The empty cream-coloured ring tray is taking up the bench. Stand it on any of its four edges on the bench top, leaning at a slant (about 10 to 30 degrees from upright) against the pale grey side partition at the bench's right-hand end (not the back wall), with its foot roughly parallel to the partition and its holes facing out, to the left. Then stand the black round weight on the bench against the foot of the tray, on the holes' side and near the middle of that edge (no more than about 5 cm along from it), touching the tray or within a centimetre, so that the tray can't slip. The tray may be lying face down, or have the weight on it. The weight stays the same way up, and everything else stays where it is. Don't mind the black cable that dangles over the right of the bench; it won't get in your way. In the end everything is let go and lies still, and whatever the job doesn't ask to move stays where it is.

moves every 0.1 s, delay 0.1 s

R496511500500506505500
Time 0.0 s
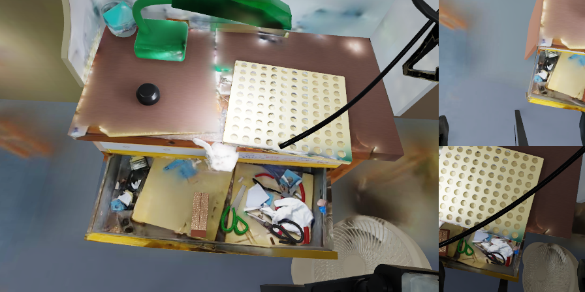C562 R582559314497589546598495517098 L402563292498589546599497510098

R493523499501513510500
R490531499502518514500
R487528502505521517500
R486522507508522518500
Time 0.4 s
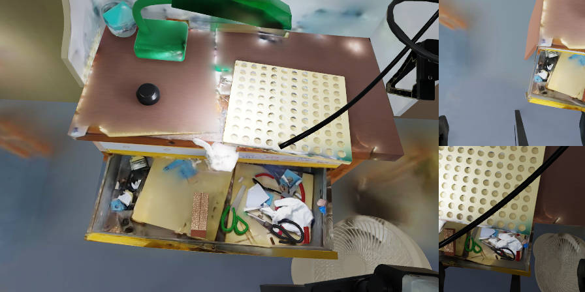C562 R581569311496591542600502505098 L402563292498589546599497510098

R485522509509523519500
R485522510508523519500
R485522510508523519500
R485522511508523519500
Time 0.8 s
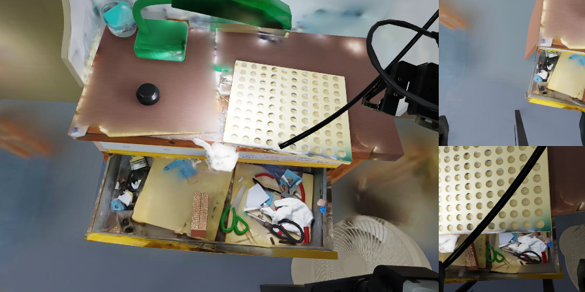C562 R577581309492589545597517483098 L402563292498589546599497510098

R485522511509524519500
R485522510509524520500
R487521511509524519500
R488521511508525519500
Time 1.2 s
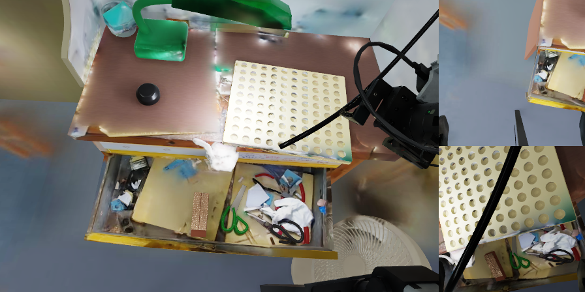C562 R572594308488587548587533463098 L402563292498589546599497510098

R488521512508525519500
R489521512508525519500
R490521512509526518500
R491520512509526518500
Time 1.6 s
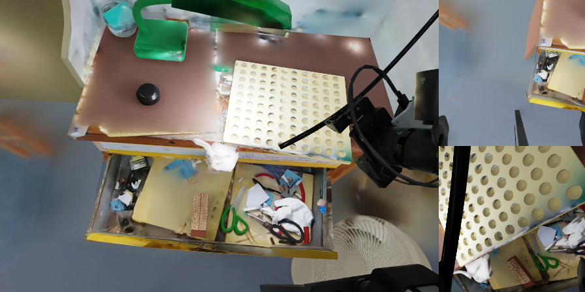C562 R567606306484584552570547445098 L402563292498589546599497510098

R491520513509526518500
R492519513509526518500
R491519513509526518500
R491520513509527518500
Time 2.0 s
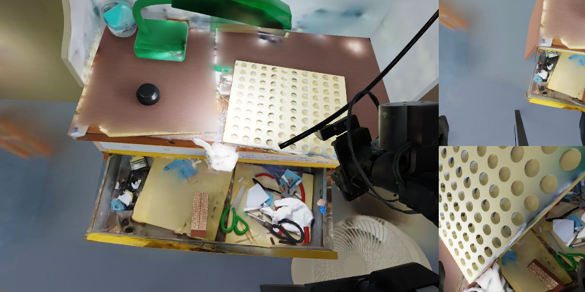C562 R562618305484581557548557433098 L402563292498589546599497510098

R492521513509527518500
R492521514509527518500
R493520515509527518500
R494519521510524517500
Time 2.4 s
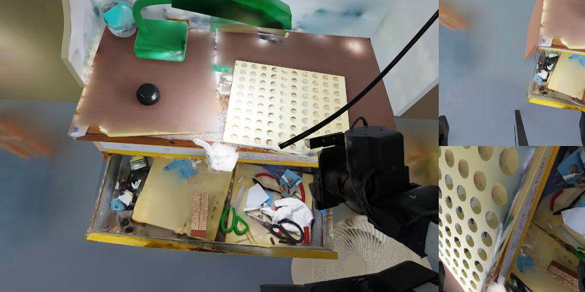C562 R558630304485579560523562425098 L402563292498589546599497510098

R495516525510521515500
R497506525511516511500
R496500525512511509500
R497499523511508506500
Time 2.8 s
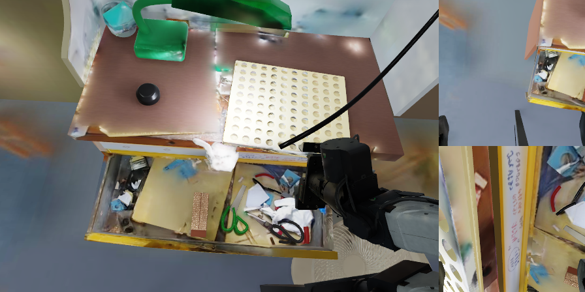C562 R556640307488577563503563423098 L402563292498589546599497510098

R499504519508505504500
R500504515507504503500
R500501512507503502500
R501502507505502501500
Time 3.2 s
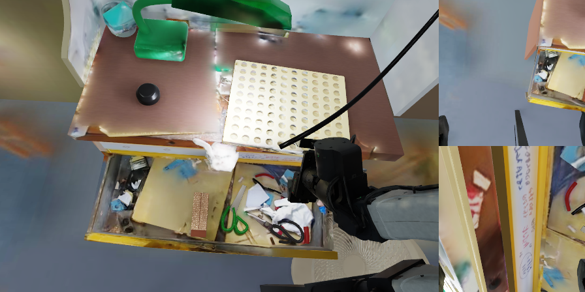C562 R554642312488573567497567426098 L402563292498589546599497510098

R502505504503502500500
R503508501
R503510499
R504512497
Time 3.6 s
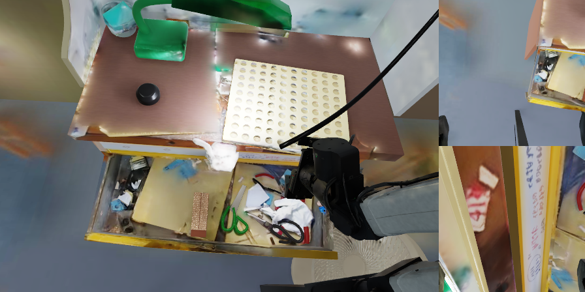C562 R553643314487570571496571429098 L402563292498589546599497510098

R504512495
R505511493497501498500
R505511491496501498500
R506511491496501498500
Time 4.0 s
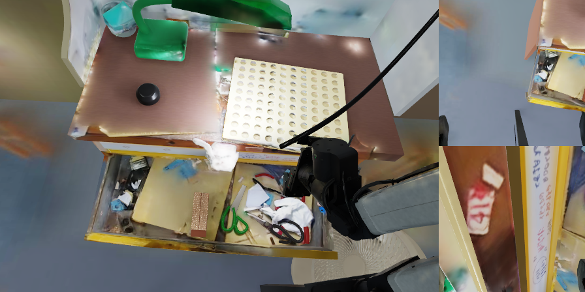C562 R553643316487567573495573431098 L402563292498589546599497510098

R506511491495501498500
R506511490495501498500
R505511490495501498500
R505511490495501498500
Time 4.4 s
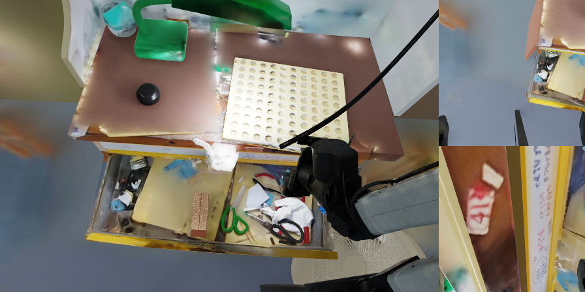C562 R553643316486567573495573432098 L402563292498589546599497510098

R505511491495501498500
R505510491495501498500
R504509492495501498500
R504509492495501498500
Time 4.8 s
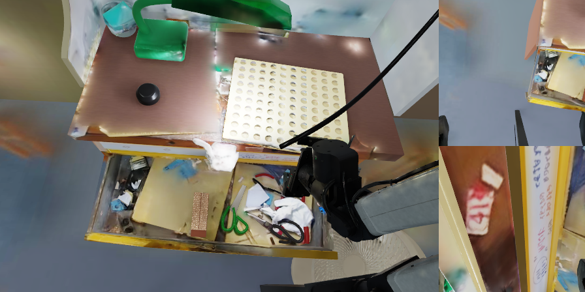C562 R553643316486567573494573432098 L402563292498589546599497510098

R504509492496501498500
R505509492496501498500
R505508493496501498500
R504507495496501498500
R503507495496501498500
R503507494496501498500
R503507493496500498500
R503508493496500498500
R503507494496500499500
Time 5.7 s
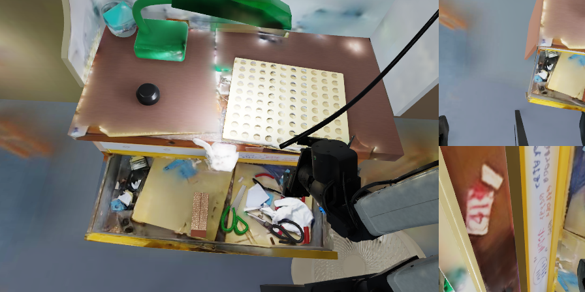C562 R553643316487567573494573432098 L402563292498589546599497510098

R503507495496500499500
R502507495496500499500
R503507495496500499500
R503507494496500499500
R502507483495500499500
R500507473494499499500
R499506465493499499500
R497506463493498500500
R496506472494498500500
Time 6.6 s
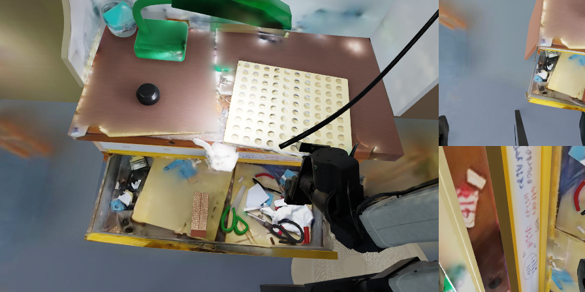C562 R554643310489568572494572431099 L402563292498589546599497510098

R497505484496498501500
R497504492498498501500
R497501495500497500489
R496497499502497501489
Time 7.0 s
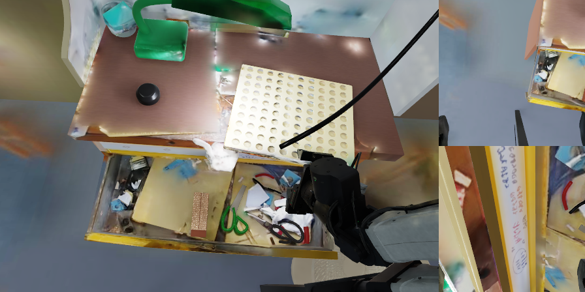C562 R554643306490569572494572431096 L402563292498589546599497510098

R496494501505497500481
R496490504508496500487
R496487506510496499481
R496484509512495499487
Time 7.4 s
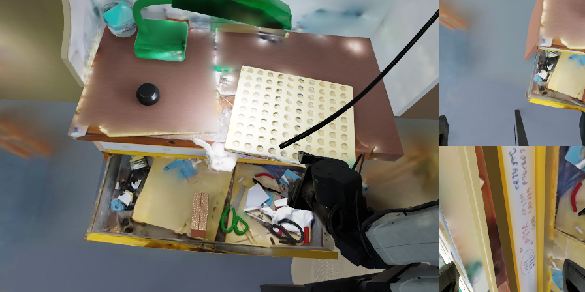C562 R554642307491565576494575435074 L402563292498589546599497510098

R494486509510495499493
R493488507507495500500
R493488508506496501500
R493488507505497501500
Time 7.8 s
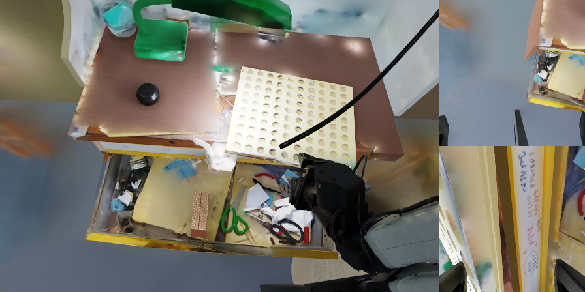C562 R555641307492562578496578438065 L402563292498589546599497510098

R492488507505497501500
R493489506505497501500
R493490506505497501500
R493490507505497502500
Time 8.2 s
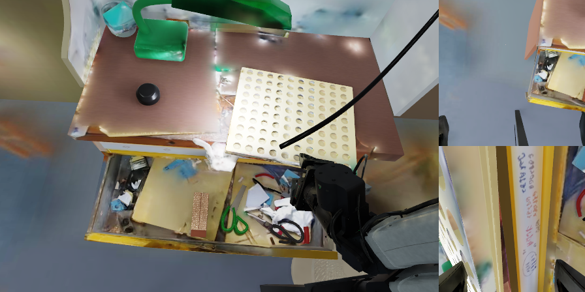C562 R556641307492562578497578438065 L402563292498589546599497510098

R493491506505498502500
R493491506504498503500
R494491506504498503500
R494491507504498503500
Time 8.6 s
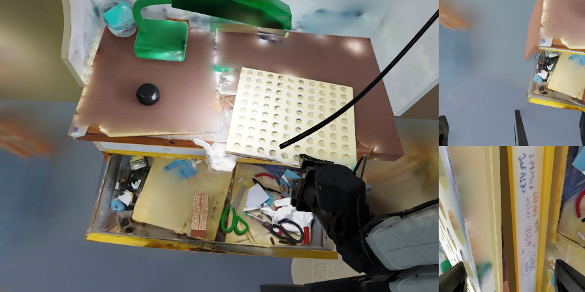C562 R556641307492562578499578438065 L402563292498589546599497510098

R494491507504499503500
R495492507504499503500
R496492507504500503500
R496492506504500503500
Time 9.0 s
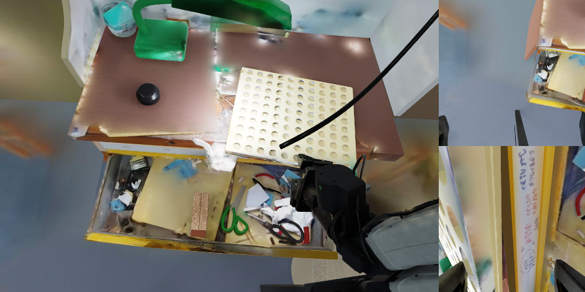C562 R555641306490562578499578438065 L402563292498589546599497510098

R499493506504501502500
R500494505503502501500
R501496504
R501498503
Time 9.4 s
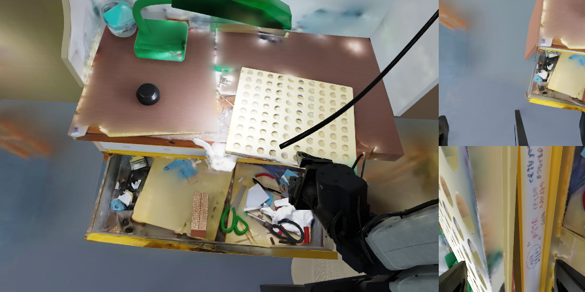C562 R554640307488560579498580440064 L402563292498589546599497510098

R502498503
R502498503
R502498502
R501499501
hold
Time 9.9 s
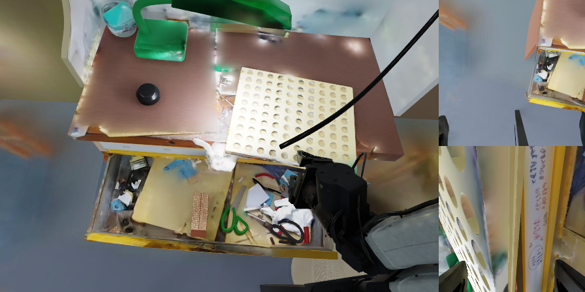C562 R554640308489559580498580440064 L402563292498589546599497510098

hold
hold
hold
R502500507502501500500
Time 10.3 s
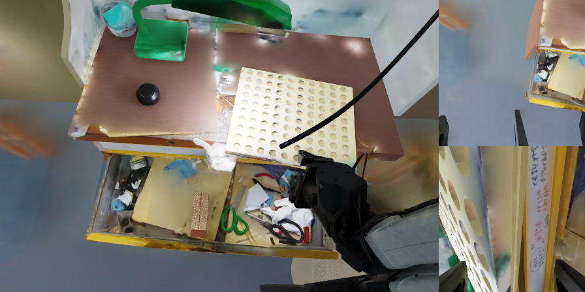C562 R554639308490559580497580441064 L402563292498589546599497510098

R504500514505503499500
R506500520507504499500
R507496524510505499500
R505491520509503499493
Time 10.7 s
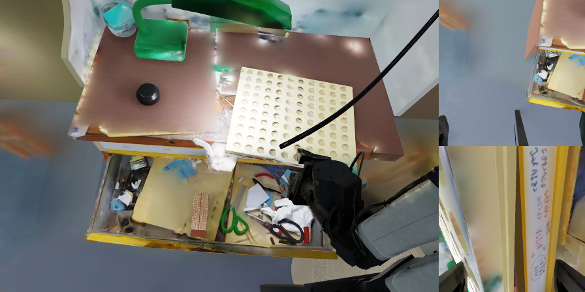C562 R555642311493558581496581442064 L402563292498589546599497510098

R503491512507501499493
R502493505504500499500
R502497501
R503499500
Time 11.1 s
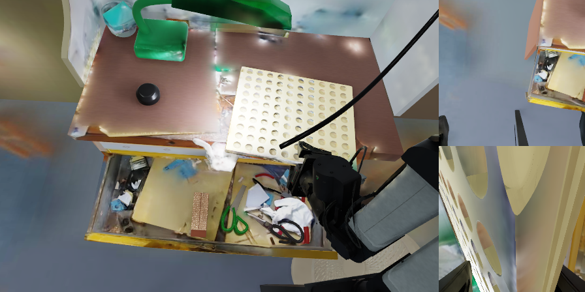C562 R555640315494553585494585447058 L402563292498589546599497510098

R503500500
R502500499500499498489
R501501499500499499489
R501502498499499499495
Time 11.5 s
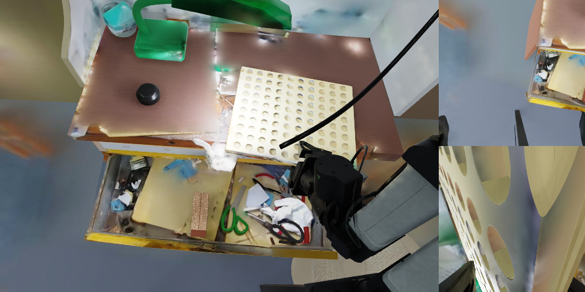C562 R556639316495552585495585448050 L402563292498589546599497510098

R501502498
R500503497
R499502498
R499501498499500500484
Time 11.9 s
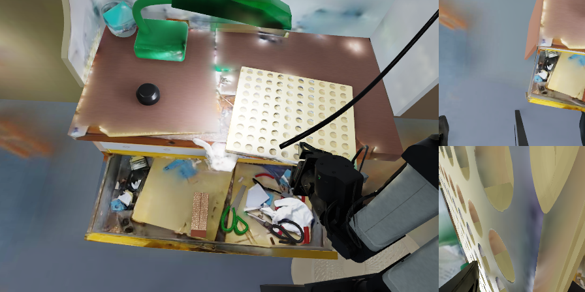C562 R556639316495552585496585448047 L402563292498589546599497510098

R499499499499500500484
R499494499499500500460
R500492498498500501464
R501487495497501501469
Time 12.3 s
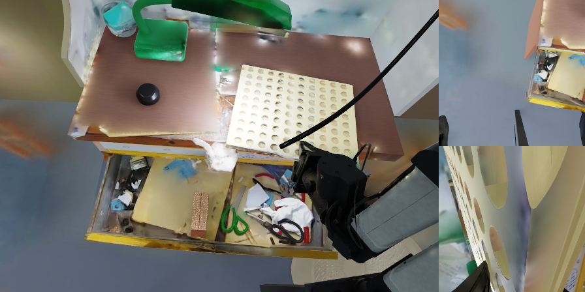C562 R556634318496546589497589454028 L402563292498589546599497510098

R501491489493501500475
R502492486491501501479
R504498483489501500484
R504499484489501499486
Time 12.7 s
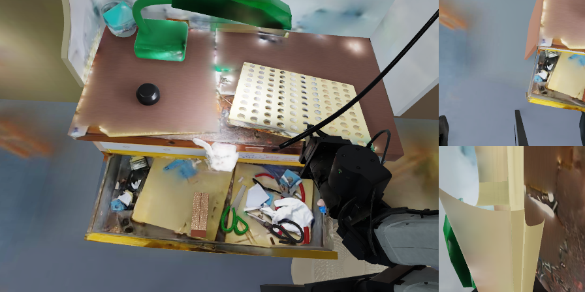C562 R556620320495535593497593465014 L402563292498589546599497510098

R502488489492501499487
R501479493496502499487
R500470497499502499490
R500474500
